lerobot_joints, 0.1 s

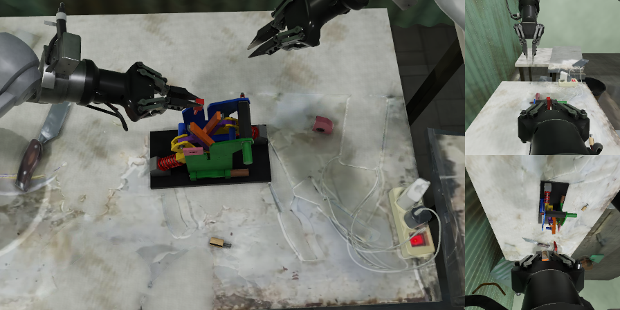R joints 52 48 -85 75 -115 11 69, 543 -60 336, -5 69 -73, -99 -10 -3, 14. L joints 150 34 -110 -92 -68 7 51, 489 34 272, 3 -88 -48, -100 -3 0, 8. Camera 119 -7 996, 35 -2 -94, -5 -100 0
{"right_j1.pos": 51.7, "right_j2.pos": 48.3, "right_j3.pos": -84.5, "right_j4.pos": 74.6, "right_j5.pos": -115.0, "right_j6.pos": 11.3, "right_j7.pos": 69.3, "right_grip.pos": 15, "left_j1.pos": 150.0, "left_j2.pos": 34.0, "left_j3.pos": -109.9, "left_j4.pos": -92.5, "left_j5.pos": -67.5, "left_j6.pos": 7.4, "left_j7.pos": 51.4, "left_grip.pos": 10}

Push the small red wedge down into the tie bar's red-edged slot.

{"right_j1.pos": 51.7, "right_j2.pos": 48.3, "right_j3.pos": -84.5, "right_j4.pos": 74.6, "right_j5.pos": -115.0, "right_j6.pos": 11.3, "right_j7.pos": 69.3, "right_grip.pos": 14, "left_j1.pos": 155.0, "left_j2.pos": 42.9, "left_j3.pos": -112.0, "left_j4.pos": -83.4, "left_j5.pos": -73.1, "left_j6.pos": 1.7, "left_j7.pos": 50.2, "left_grip.pos": 0}
